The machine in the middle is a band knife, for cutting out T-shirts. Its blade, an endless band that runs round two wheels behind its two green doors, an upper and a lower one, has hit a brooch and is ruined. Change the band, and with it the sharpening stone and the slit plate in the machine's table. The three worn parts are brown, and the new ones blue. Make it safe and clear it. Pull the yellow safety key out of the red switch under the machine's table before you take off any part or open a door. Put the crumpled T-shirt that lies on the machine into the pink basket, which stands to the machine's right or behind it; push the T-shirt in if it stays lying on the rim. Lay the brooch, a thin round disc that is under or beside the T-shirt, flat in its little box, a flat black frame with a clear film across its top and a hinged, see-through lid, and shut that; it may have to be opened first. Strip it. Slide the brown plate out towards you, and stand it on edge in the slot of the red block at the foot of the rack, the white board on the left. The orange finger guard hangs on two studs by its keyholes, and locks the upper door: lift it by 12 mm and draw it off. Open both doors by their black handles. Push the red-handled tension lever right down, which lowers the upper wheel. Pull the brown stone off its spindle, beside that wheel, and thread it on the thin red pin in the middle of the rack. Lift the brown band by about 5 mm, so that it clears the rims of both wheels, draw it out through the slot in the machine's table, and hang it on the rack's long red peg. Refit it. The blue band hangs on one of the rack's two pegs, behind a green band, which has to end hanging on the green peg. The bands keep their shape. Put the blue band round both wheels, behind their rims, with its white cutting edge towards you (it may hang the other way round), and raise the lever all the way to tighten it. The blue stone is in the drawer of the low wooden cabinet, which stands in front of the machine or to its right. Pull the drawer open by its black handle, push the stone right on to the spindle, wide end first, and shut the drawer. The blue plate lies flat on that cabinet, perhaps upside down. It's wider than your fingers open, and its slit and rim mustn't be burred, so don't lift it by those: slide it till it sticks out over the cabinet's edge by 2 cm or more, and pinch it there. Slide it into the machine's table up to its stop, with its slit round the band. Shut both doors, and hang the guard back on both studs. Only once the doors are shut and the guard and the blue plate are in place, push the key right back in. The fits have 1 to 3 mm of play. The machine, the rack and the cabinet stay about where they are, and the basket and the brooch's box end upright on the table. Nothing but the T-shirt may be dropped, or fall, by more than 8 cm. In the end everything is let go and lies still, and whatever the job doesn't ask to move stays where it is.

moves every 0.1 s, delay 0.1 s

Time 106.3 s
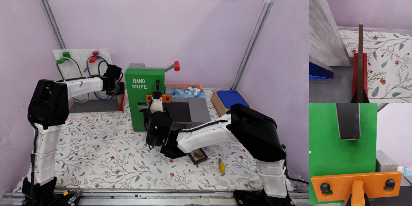C540 R498602377509493599600498491012 L442630438496568573600499506005

L501505496
L501505496
L501505496
R500496499 L500505497
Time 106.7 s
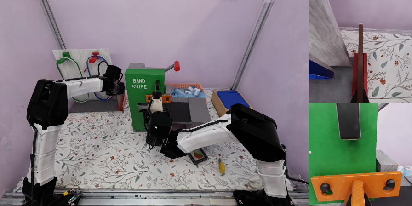C540 R498602377509493599600498491012 L442630438496568573600499506005

R500493499 L500505497
R500493499 L500505497
R500491499499500501490 L500504497
R501488498 L500505497
R501488498 L500504497
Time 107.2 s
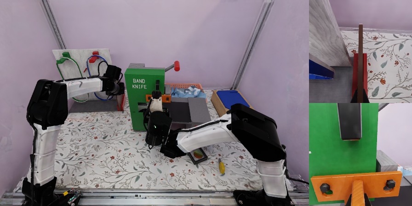C540 R498602377510494599599497490012 L442630438496568574600499506005

R501488498 L500504497
R501488498 L500504497
R501488498 L500504497
R501488498 L500504497
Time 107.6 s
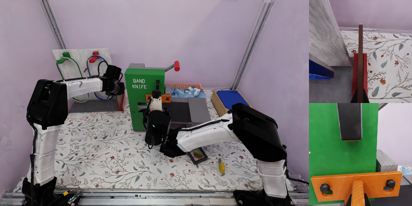C540 R498602377510495599599497489012 L442630438496568574600499506005

R501489498 L500504497
R501489498 L500504497
R500491499501499503490 L500504497
R500495499 L500504497
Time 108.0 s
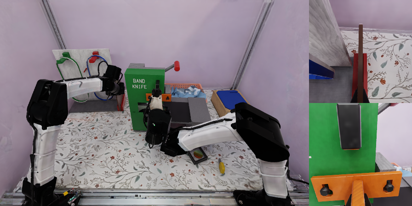C540 R498600377510495599599497490012 L442630438497568573600499506005

L500504498
L500504498
L500504498
L500503498
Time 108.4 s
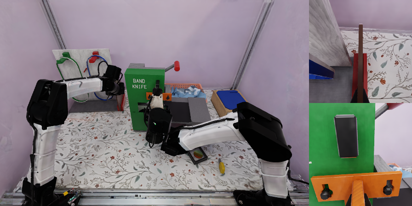C540 R499599377510495599599498490012 L442630438497568573600499506005

L500503498
L500503498
L500503498
L500502498
L500502498
L500502498
L500503498
L500502499
L500502499
L500502499
R499501501 L500502499499500501533
R498502501499499501490 L500502499500500501533
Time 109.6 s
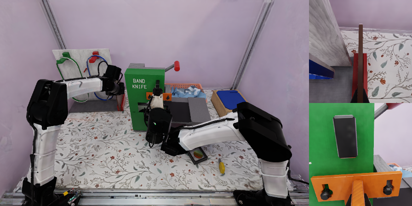C540 R499599377510495599599499490012 L442631437497568573600499506007

R498502501 L500500500501500501527
R498503501 L502485513508499499500
R499503500 L503477519512498497500
R500502500 L503477520512498497500
